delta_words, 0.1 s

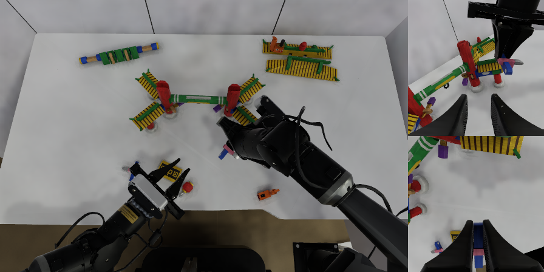R 72 586 165, -23 93 29, 74 36 -57, 8. L -50 566 100, 64 25 73, 69 22 -68, 23. Camera 750, 0 96 29, 100 0 0

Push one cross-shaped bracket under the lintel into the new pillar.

R left 14 up 19 near 1 tipaway 1 cw 4 tipleft 3 close 8 L right 42 down 4 near 2 tipaway 9 ccw 1 tipleft 4
